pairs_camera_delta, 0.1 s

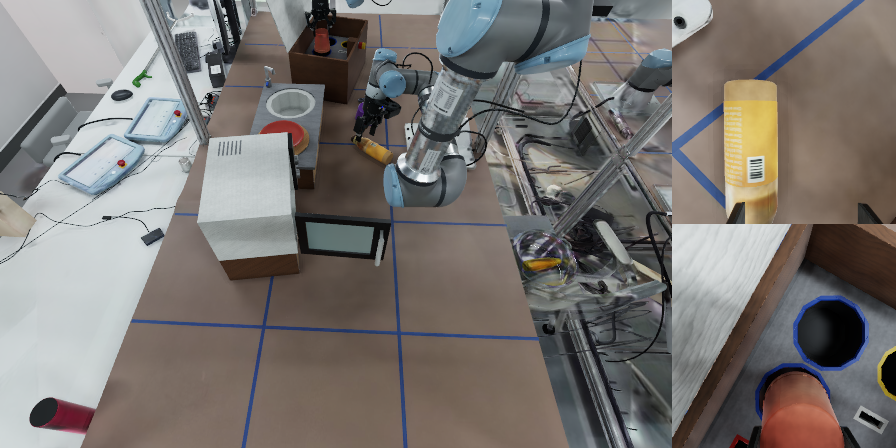R -67 -889 1612, 1 58 82, 97 -21 13, 63. L 114 -339 1363, -17 72 68, -65 44 -62, 87. Camera 1014, 0 -58 -82

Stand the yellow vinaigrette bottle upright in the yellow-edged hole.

R: position x=+0 y=+0 z=+0 grip=-40 | L: position x=+11 y=+2 z=+2 rotation rx=+2.9 ry=+2.0 rz=-1.8 grip=+1
